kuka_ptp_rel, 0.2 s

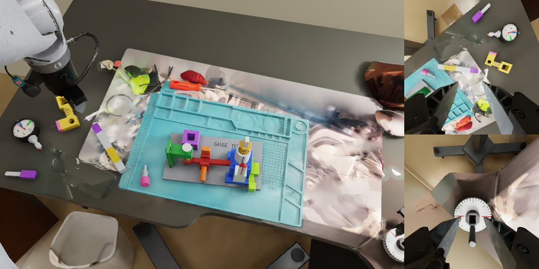R joints 40 -49 -104 -105 6 -13 14, 283 -404 29, 0 -1 -100, 74 67 0, 43. L joints -41 -57 88 -75 89 -34 47, 455 393 169, -1 0 -100, 62 78 -1, 46. Camera 83 40 790, 47 7 -88, 16 -99 0

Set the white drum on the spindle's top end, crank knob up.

R: PTP_REL {A1 -0.58, A2 0.14, A3 0.18, A4 0.27, A5 -0.12, A6 0.14, A7 -0.17}
R: GRIP(0.0)
L: GRIP(46.2)
